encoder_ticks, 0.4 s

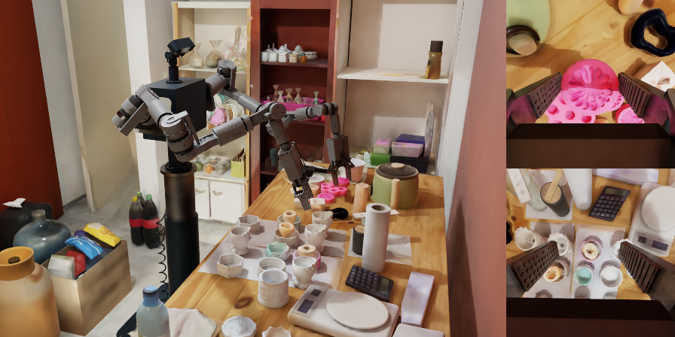R joints -35 42 64 -87 67 90 28, 630 -379 228, 39 6 -92, 15 -99 0, 79. L joints 15 97 -77 -45 -28 94 -6, 647 187 91, 21 -13 -97, -52 -86 0, 74. Camera 932 -1741 851, -32 88 -34, 94 34 0
1645,2524,2780,1060,2810,3074,2366,79,2220,3157,1168,1538,1733,3122,1985,74

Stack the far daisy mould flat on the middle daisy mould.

1647,2530,2775,1062,2805,3075,2363,81,2228,3151,1178,1527,1718,3121,2003,56
